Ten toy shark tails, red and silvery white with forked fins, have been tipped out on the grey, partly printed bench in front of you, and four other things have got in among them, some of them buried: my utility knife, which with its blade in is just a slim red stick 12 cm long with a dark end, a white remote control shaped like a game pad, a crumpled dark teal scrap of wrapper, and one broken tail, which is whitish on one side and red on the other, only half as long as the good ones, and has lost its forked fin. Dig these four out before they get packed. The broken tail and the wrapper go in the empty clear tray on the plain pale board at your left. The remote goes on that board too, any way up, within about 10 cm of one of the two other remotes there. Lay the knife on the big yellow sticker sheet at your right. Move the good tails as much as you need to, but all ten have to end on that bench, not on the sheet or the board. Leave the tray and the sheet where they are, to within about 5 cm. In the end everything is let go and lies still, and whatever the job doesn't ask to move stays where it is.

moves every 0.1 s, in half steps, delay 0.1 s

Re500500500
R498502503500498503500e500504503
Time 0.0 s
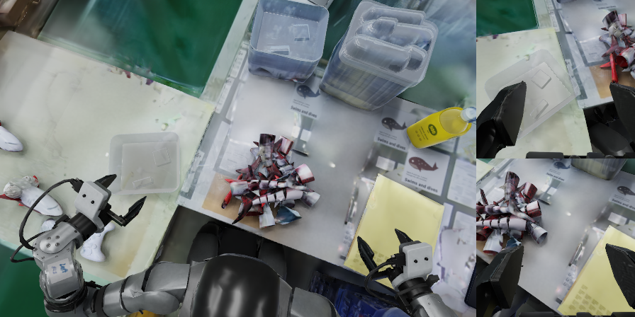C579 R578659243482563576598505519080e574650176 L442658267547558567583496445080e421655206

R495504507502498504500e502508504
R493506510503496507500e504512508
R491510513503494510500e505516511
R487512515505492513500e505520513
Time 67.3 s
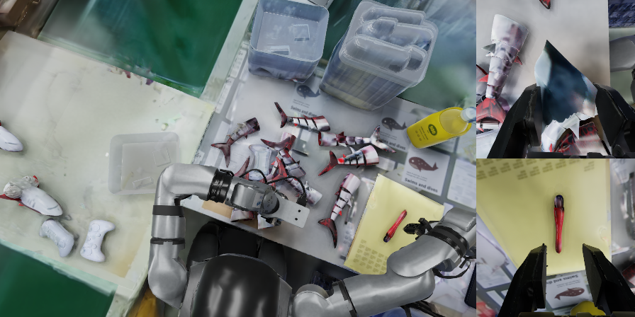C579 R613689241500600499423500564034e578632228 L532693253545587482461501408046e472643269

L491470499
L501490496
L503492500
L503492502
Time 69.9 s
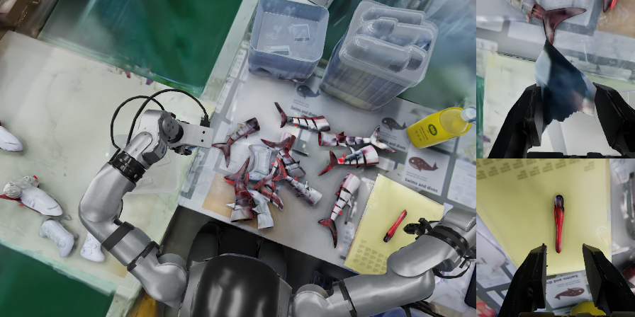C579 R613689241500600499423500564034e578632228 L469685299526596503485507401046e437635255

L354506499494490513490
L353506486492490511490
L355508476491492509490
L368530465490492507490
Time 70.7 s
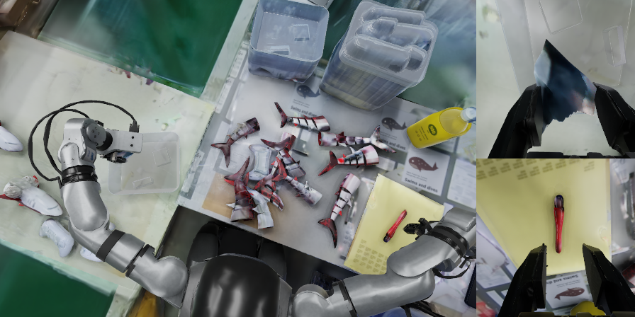C579 R613689241500600499423500564034e578632228 L426695294517598499496499400046e431641249

L509584494
L505558496
L500540493
L496522492496498502517
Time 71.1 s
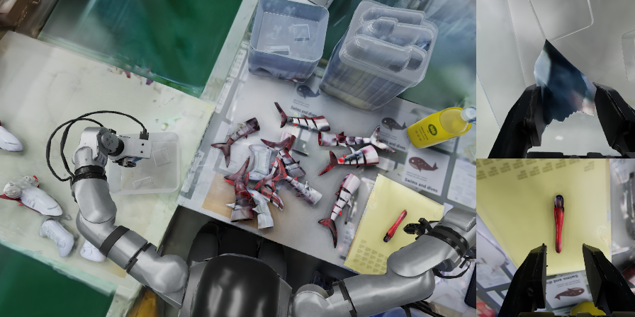C579 R613689241500600499423500564034e578632228 L429707294519598499494500400046e432646251

L494514491496498502517
L493512490496498502515
L491510489496498502500
L491510489495498504500
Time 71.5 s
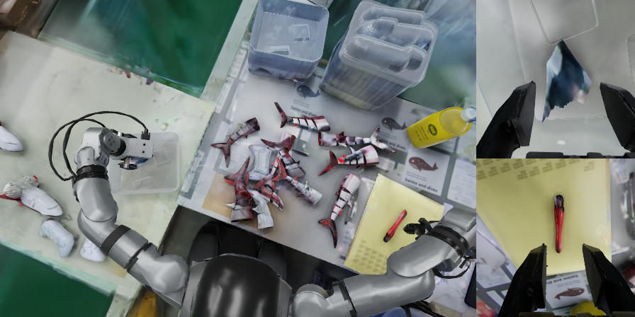C579 R613689241500600499423500564034e578632228 L429708294519598500494501400061e432647251

L491510489495498504500
L493508490
L497504493
L498502496
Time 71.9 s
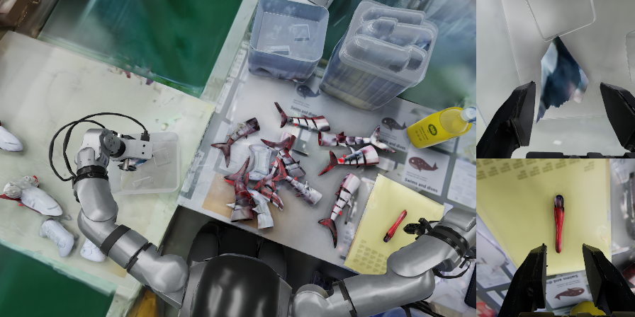C579 R613689241500600499423500564034e578632228 L428709293517598498495499400061e432647251

hold
hold
hold
L492464501
L484428501
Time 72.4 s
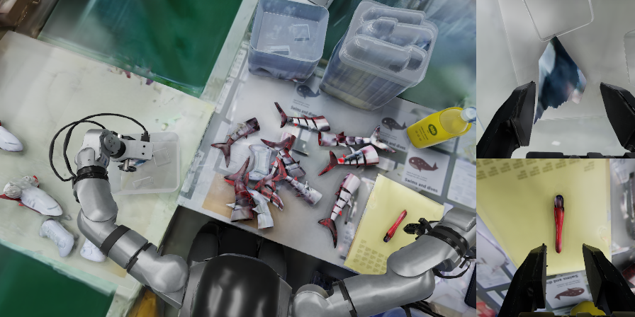C579 R613689241500600499423500564034e578632228 L428709292517598498495499400061e432646251

L491400506
L506396509500504497500
L551422521498512499500
L587450533499518502500
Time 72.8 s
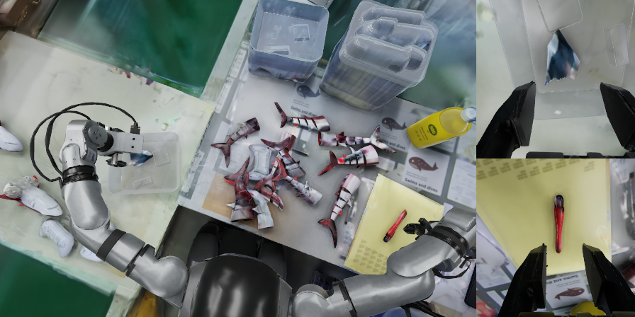C579 R613689241500600499423500564034e578632228 L427693294517599498495499400061e431641250

L621478534499522502491
L634492529499524502491
L640496521500524500494
L643494516503524500500
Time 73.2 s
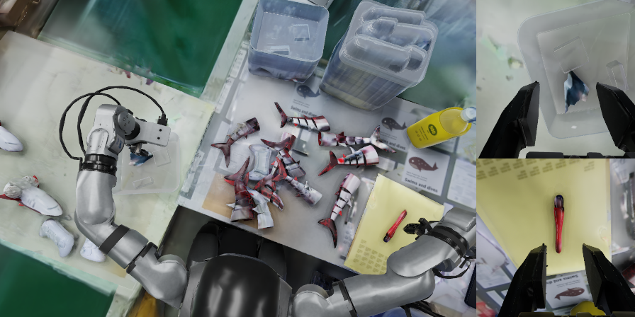C579 R613689241500600499423500564034e578632228 L446689299516599495483497402053e436638254

L643492506503524500500
L643492496503524500500e554476534
L642490486502524497493e557474531
L639494474501524498493
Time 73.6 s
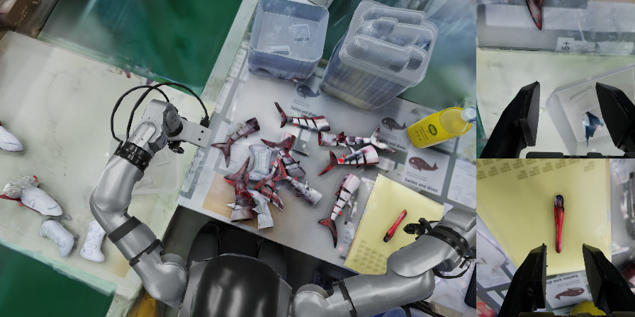C579 R613689241500600499423500564034e578632228 L470689300514599493468498405052e444636260

L633498462500524500495
L633494455501524498500
L631488446502524497500
L629486439503526495500
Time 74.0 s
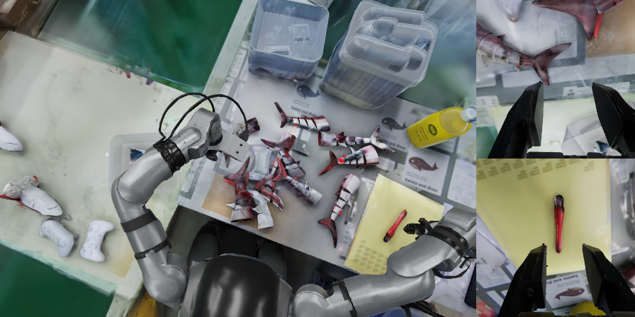C579 R613689241500600499423500564034e578632228 L492690293512599490455497411046e455633265

L623486428503526495493
L618488420503526495493
L610486411502526497500
L606488403501526496500
